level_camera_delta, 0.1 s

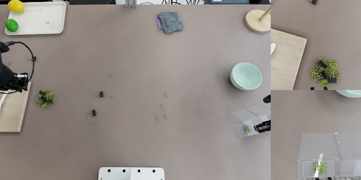R 503 706 95, 0 100 0, 97 0 26, 18. L -440 642 237, 0 100 0, 97 0 26, 18. Camera 785, 1 94 34, 100 -1 0

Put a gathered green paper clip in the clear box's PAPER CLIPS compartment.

R433466507500500500499 L500500500500500500499
